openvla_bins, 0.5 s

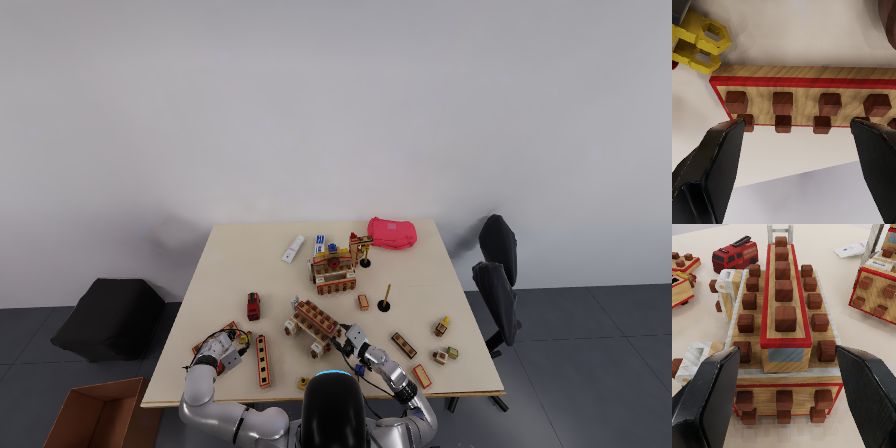R 4 365 884, -76 -26 59, 62 -56 55, 52. L -395 411 926, -30 33 89, -77 47 -43, 60. Camera 1004, 1 -70 -72

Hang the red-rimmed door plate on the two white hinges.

128 128 128 128 128 128 167 123 132 138 128 127 128 189
